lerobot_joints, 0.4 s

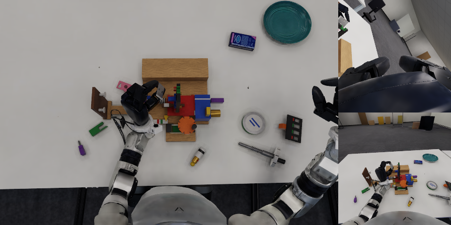R joints -16 -55 -26 -3 16 8 12, 317 -275 364, 57 82 -4, 46 -28 84, 14, tips -19 69 118, -18 99 118, -53 46 56. L joints -14 2 -16 34 47 -24 75, 370 60 178, 76 -63 18, 7 34 94, 37, tips 9 60 125, 14 113 123, 51 52 62. Camera 147 23 832, 22 1 -98, 3 -100 0
{"right_j1.pos": -16.2, "right_j2.pos": -55.0, "right_j3.pos": -26.4, "right_j4.pos": -2.8, "right_j5.pos": 16.0, "right_j6.pos": 8.2, "right_j7.pos": 12.2, "right_grip.pos": 15, "right_thumb_x.pos": -18.8, "right_thumb_y.pos": 69.3, "right_thumb_z.pos": 117.7, "right_index_x.pos": -18.4, "right_index_y.pos": 98.8, "right_index_z.pos": 117.5, "right_middle_x.pos": -52.6, "right_middle_y.pos": 46.4, "right_middle_z.pos": 55.8, "left_j1.pos": -13.9, "left_j2.pos": 2.3, "left_j3.pos": -16.0, "left_j4.pos": 34.1, "left_j5.pos": 47.0, "left_j6.pos": -24.4, "left_j7.pos": 74.9, "left_grip.pos": 39, "left_thumb_x.pos": 9.2, "left_thumb_y.pos": 60.4, "left_thumb_z.pos": 124.6, "left_index_x.pos": 14.2, "left_index_y.pos": 112.7, "left_index_z.pos": 122.8, "left_middle_x.pos": 50.8, "left_middle_y.pos": 52.1, "left_middle_z.pos": 61.7}

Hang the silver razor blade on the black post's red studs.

{"right_j1.pos": -16.2, "right_j2.pos": -55.0, "right_j3.pos": -26.4, "right_j4.pos": -2.8, "right_j5.pos": 16.0, "right_j6.pos": 8.2, "right_j7.pos": 12.2, "right_grip.pos": 20, "right_thumb_x.pos": -18.7, "right_thumb_y.pos": 69.9, "right_thumb_z.pos": 117.6, "right_index_x.pos": -18.1, "right_index_y.pos": 97.9, "right_index_z.pos": 117.3, "right_middle_x.pos": -52.6, "right_middle_y.pos": 46.4, "right_middle_z.pos": 55.7, "left_j1.pos": -12.4, "left_j2.pos": 2.3, "left_j3.pos": -18.2, "left_j4.pos": 26.7, "left_j5.pos": 56.7, "left_j6.pos": -9.9, "left_j7.pos": 70.5, "left_grip.pos": 24, "left_thumb_x.pos": 9.2, "left_thumb_y.pos": 60.6, "left_thumb_z.pos": 124.5, "left_index_x.pos": 14.3, "left_index_y.pos": 113.3, "left_index_z.pos": 122.9, "left_middle_x.pos": 50.8, "left_middle_y.pos": 52.1, "left_middle_z.pos": 61.7}
